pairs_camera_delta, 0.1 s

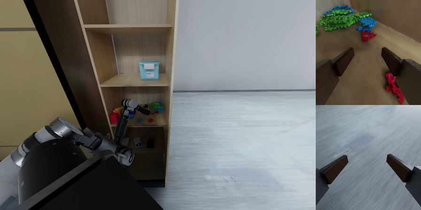R 785 635 481, 50 31 81, 75 31 -58, 74. L -74 72 1006, 57 30 77, 70 32 -64, 51. Base. Head 40 29. Camera 584, -1 -88 -48

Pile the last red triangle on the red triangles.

R: position x=+0 y=+0 z=+0 | L: position x=+31 y=-14 z=+25 rotation rx=+0.5 ry=-4.8 rz=-2.0 grip=+5 | base forward=+0 left=+0 turn_left=+0.0
